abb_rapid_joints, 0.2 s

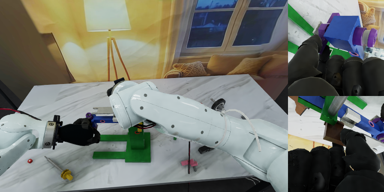R joints -32 -74 23 -108 -61 48 67, 450 80 293, 6 48 -87, -100 9 -2, 8, tips 22 -136 196, 28 -137 191, -1 -111 118, 8 -116 107, 22 -114 97. L joints 83 -29 -68 -103 134 -23 52, 427 196 176, 51 -5 -86, 7 -99 10, 6, tips -3 149 192, 2 151 182, -10 125 107, -2 127 93, 8 125 80. Camera 77 -4 704, 72 -1 -70, -4 -100 -2
T_ROB_R: MoveAbsJ [-32.3,-74.1,22.8,-108.0,-60.9,48.4,66.6], vmax, fine, tool0;
T_ROB_R: g_MoveTo 8.4;
T_ROB_R: Set_thumb [22.0,-136.1,195.8];
T_ROB_R: Set_index [28.1,-136.7,190.8];
T_ROB_R: Set_middle [-0.9,-111.5,118.3];
T_ROB_R: Set_ring [7.7,-115.8,107.2];
T_ROB_R: Set_little [22.1,-113.6,96.5];
T_ROB_L: MoveAbsJ [82.7,-29.4,-68.0,-103.2,134.3,-23.4,51.7], vmax, fine, tool0;
T_ROB_L: g_MoveTo 6.3;
T_ROB_L: Set_thumb [-2.9,148.5,191.7];
T_ROB_L: Set_index [1.8,151.2,182.2];
T_ROB_L: Set_middle [-10.5,125.1,107.2];
T_ROB_L: Set_ring [-1.6,126.9,92.6];
T_ROB_L: Set_little [8.3,124.8,80.4];

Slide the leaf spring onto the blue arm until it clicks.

T_ROB_R: MoveAbsJ [-36.6,-75.4,25.6,-107.6,-65.1,45.6,67.5], vmax, fine, tool0;
T_ROB_R: g_MoveTo 0.0;
T_ROB_R: Set_thumb [21.9,-136.0,195.9];
T_ROB_R: Set_index [28.1,-137.0,191.0];
T_ROB_L: g_MoveTo 0.0;
T_ROB_L: Set_thumb [-3.1,148.5,191.8];
T_ROB_L: Set_index [1.7,151.6,182.5];
